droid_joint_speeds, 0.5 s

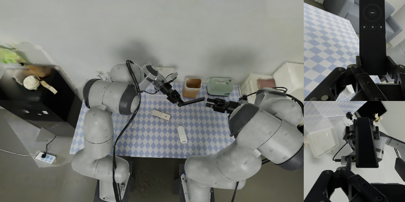R joints -9 2 -34 -144 64 84 -115, 391 -284 271, 30 94 -18, -74 34 57, 75. L joints -11 30 -9 -109 -60 95 -78, 412 -143 200, -60 -74 -32, -74 36 57, 46. Camera -93 23 1136, 48 2 -88, 5 -100 1

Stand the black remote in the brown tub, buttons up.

[0.04, 0.01, 0.04, -0.02, 0.08, 0.04, -0.01, 0.14, 0.00, 0.00, 0.00, 0.00, 0.00, 0.00, 0.00, 0.93]
